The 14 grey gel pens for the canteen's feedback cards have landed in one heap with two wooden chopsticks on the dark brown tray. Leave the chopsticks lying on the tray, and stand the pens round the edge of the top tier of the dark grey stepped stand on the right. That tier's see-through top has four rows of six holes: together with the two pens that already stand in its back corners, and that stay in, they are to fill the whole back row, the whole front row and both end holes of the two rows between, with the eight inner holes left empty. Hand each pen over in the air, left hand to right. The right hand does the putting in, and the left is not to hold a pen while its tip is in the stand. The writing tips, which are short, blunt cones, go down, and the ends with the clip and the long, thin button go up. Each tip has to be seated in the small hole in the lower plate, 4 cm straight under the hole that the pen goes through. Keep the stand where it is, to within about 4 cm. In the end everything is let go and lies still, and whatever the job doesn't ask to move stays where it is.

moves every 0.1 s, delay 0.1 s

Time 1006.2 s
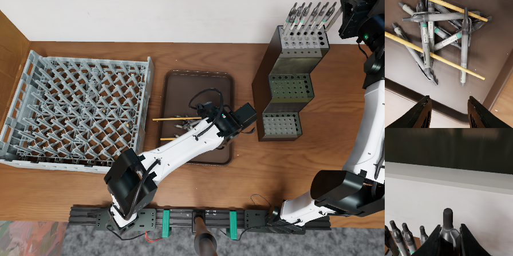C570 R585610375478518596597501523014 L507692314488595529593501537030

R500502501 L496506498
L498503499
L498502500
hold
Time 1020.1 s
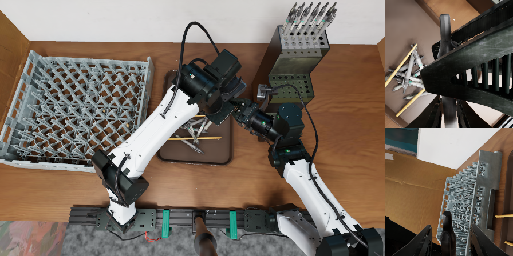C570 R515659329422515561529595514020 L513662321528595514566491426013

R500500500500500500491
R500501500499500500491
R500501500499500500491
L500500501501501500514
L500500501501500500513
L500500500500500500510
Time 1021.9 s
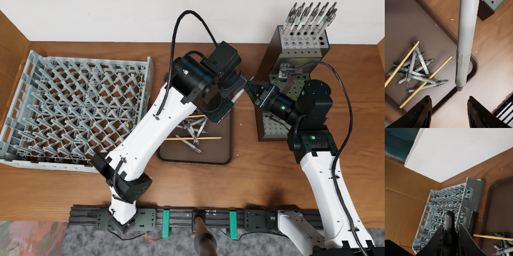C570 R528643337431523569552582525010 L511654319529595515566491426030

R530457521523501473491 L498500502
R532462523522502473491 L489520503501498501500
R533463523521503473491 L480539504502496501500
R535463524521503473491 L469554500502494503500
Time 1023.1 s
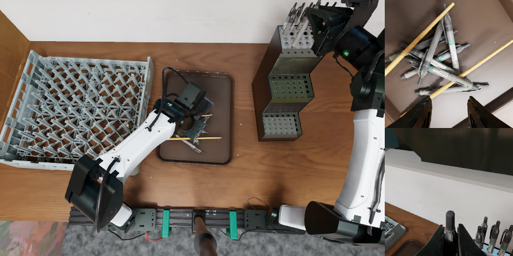C570 R556601357454517587589505546010 L493694323520595522576499435030

R506533544499501497491 L495496498503500499500
R502519526 L495497497
R499511513 L495498496
R499508507 L496498497
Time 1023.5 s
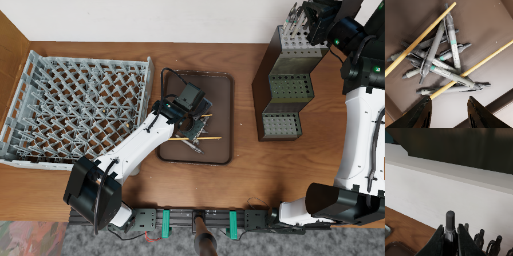C570 R559608368456519588589502545010 L492693322521595524576500435030

R499507507 L498499499
R499508507
R499509506
R500508505
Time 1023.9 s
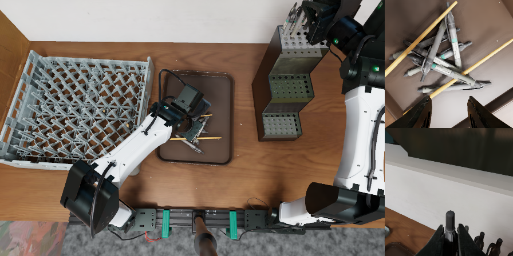C570 R559608369456518588589501545010 L492693322521595525576500435030

R500507503
R500505502
R500504501
R500504501
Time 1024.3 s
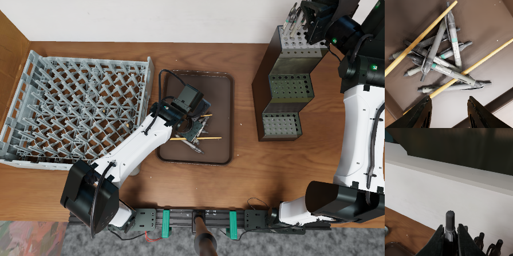C570 R559609370456518588589501545010 L492693322521595525576500435030

R500504501
R500504501
R500503501
R500502500
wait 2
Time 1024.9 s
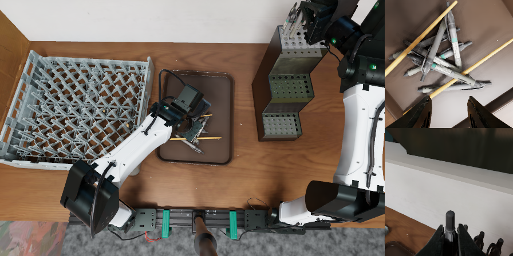C570 R559610370456519588589501545010 L492693322521595525576500435030

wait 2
R500501501502500501491 L507512504497495505500
R500502503505500502491 L513524507493491510500
R499504504503500502491 L519535512491487515500
R497502502 L524539513490485516500
R497496500 L523535514493484515494
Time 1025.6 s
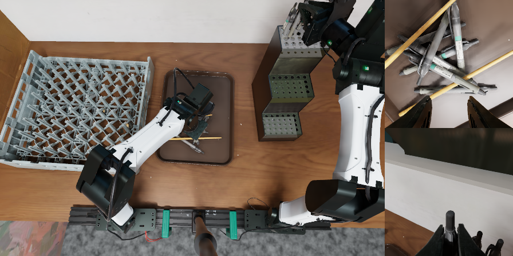C570 R559613373455516588589500545010 L494701324508598518580504440030

R498497500 L522533516495484513494
R500501499 L515529512498488509500
R500503499 L509528509500492505500
R500505498 L505518505500495502500
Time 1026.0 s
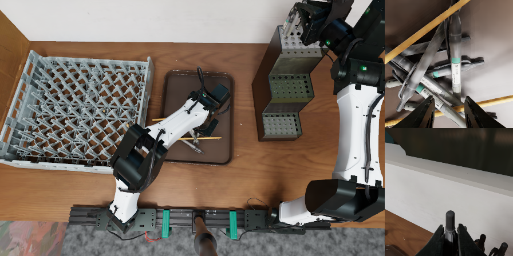C570 R559613373455516588589500546010 L499711327493599511586511450025

R500502497 L505511503500497501500
R500498496 L504509501
R500494495 L504508501
R499494495 L504508501
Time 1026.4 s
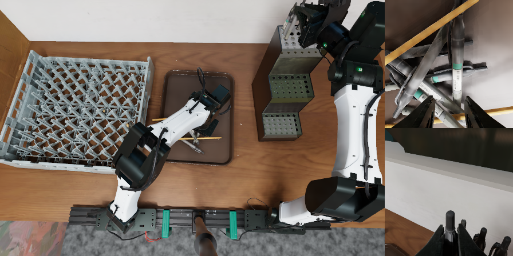C570 R559616374455516588589500546010 L499713328493599512587512451025

R499494495 L504509501
R499494495 L504506501
R499494495 L505501502
R500494496 L505498502
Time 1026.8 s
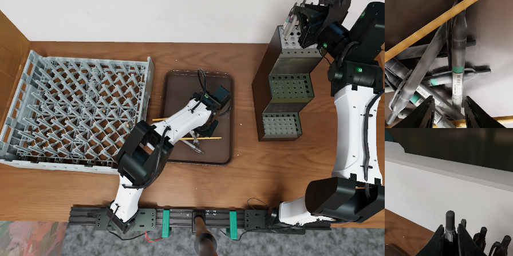C570 R559616374455516588589501545010 L499716328491599510587513453025

R500494496 L503498501
R500495497
R499496498
hold
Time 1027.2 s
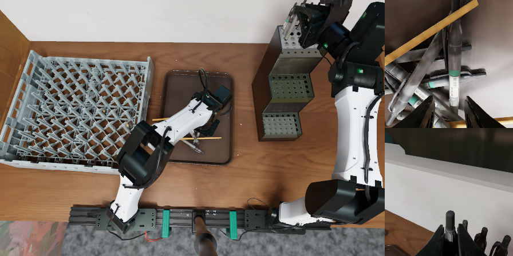C570 R559615373455515588589501545010 L500715328492599511587513453025

hold
hold
R500500500 L501502499505500498500
R500501500 L502503498509500496500
R500503500 L499504492511500495500
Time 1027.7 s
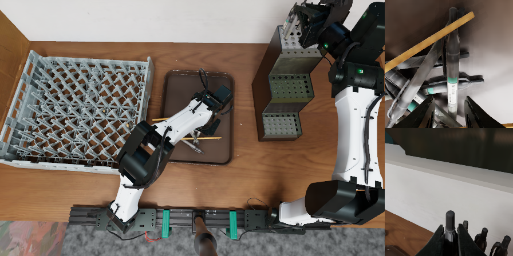C570 R559615373455515588589501545010 L502716330494599515587512453025

R500505501 L496498489512499494500
R500507502 L495491493509499496500
R500506503 L493490494504498498500
R500505502502500498491 L493492496
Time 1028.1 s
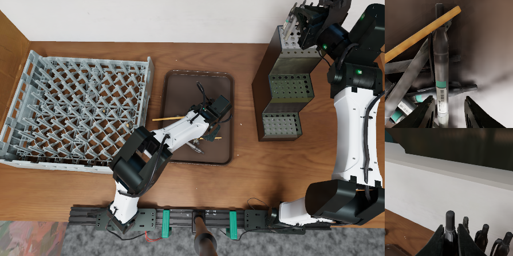C570 R559616373455516588589501545010 L503718328499597525588513454025

R500504501503500496491 L494494496
R500502501503500496491 L495493496
R500500500503500496491 L495493496
R500498499501500501491 L496494498
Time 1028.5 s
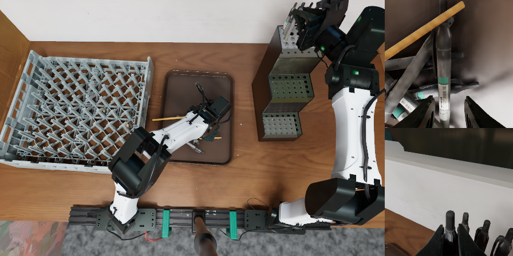C570 R559618373456516588589500545010 L502718327499597525588513455025

R500499499498501506491 L498496499
R500499499498501505491 L498499500
R500500499499501504491
R500501499501500500491
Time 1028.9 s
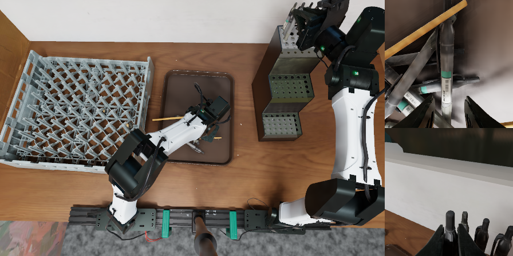C570 R559618373456516589590504544010 L501716327500596526588512455025

R500503499503499497491
R500504499503499497491
R499505499502499497491
R499503499502499498491
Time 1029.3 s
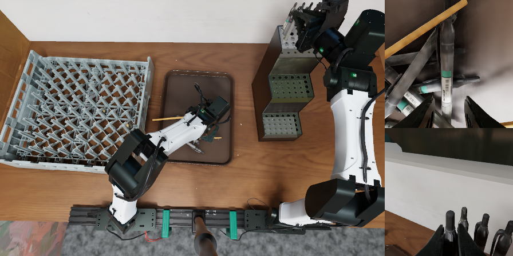C570 R559620373457516589590504543010 L501717327500597526588513455025

R500499499502499498491
R499499500
R499499500
R499503500 L499504499500501501500
R500506500 L498508498499500502500
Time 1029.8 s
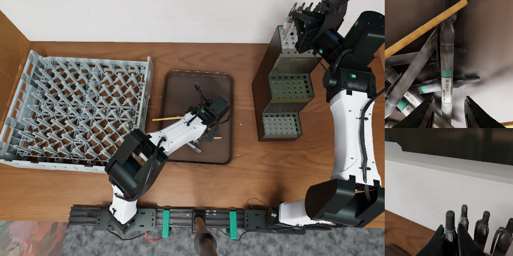C570 R559620373457515589590503543010 L501717327500596526588512455025

R499510499 L497510497498500503500
R499513499 L497513498497500503500
R500516500 L496515497496500503500
R500519501 L496518496496500504500
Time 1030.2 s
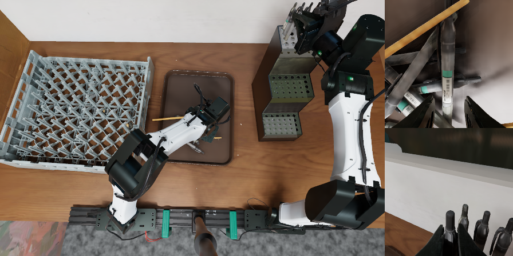C570 R559620373457513589590500543010 L501717327499596526588513455025

R500522502497499500491 L496519495495501504500
R500525502496499500491 L496521495495501504500
R500524502495499500491 L496519496496500504500
R500524503494499500491 L497518495496500504500
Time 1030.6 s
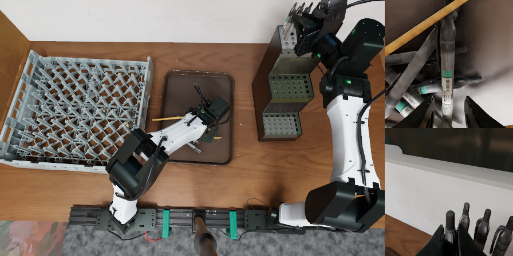C570 R559622372457511590590499543010 L501718327499597526588513455025

R500515504496499500514 L497516496496500504500
R500513504497499500509 L496516496496500504500
R500513504497499500505 L496515497496500503500
R500513504497499501500 L497515497496500503500
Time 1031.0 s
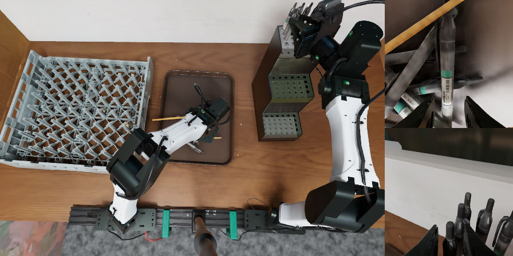C570 R559624372457513589590499543019 L501719326498597525588513455025

R500511503497499501500 L498512497497500503500
R500510503 L499506498
R500507503
R500505502 L501499502
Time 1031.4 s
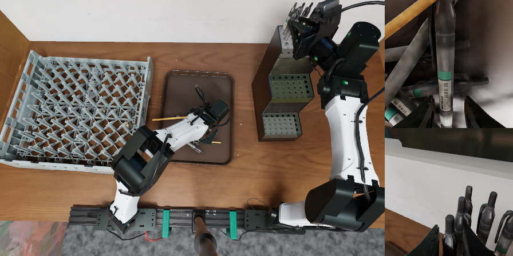C570 R559626372457514589590500544018 L500722326496597522588514455025

R501502501 L501498502
R503499491 L502498502
R506497482 L502498502
R506494473 L502498502
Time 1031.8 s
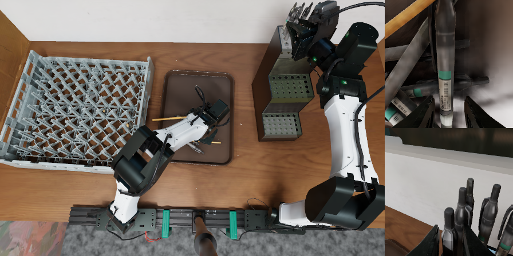C570 R558629372456516588589502545018 L500722325495597522588515455025

R508482466504500499500 L502498502
R501474459506500498504 L501499502
R494476455505500498500
R494481468505500499500
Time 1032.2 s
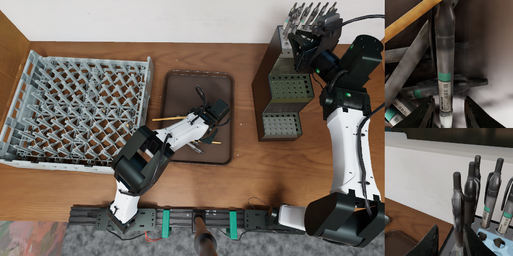C570 R559629363455518588589504545020 L500722326496597523588514455025

R498484482505501499500
R500490493503501499500
R501492496
R502490496503501499500
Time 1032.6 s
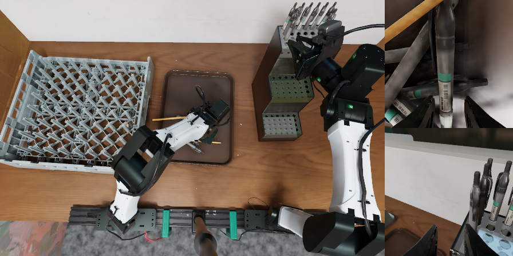C570 R558627358455517588589503545021 L500722326496597523588515455025

R502490496503501499500
R501490496503501499500
R501491496
R502493498
R502496500
